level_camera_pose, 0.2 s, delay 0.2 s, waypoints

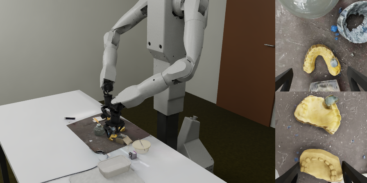R -190 870 1861, 11 96 -24, -91 0 -42, 61. L -152 865 1604, -14 98 11, 65 1 76, 80. Base. Head 0 57. Camera 901, 0 34 94, 100 0 0
R453717715511596476409500458061 L462716651486598511565501576080 B500500500 E500500

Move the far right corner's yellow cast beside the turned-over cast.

R452719715510596474409498458048 L462719651486598512565500576082 B500501500 E500501
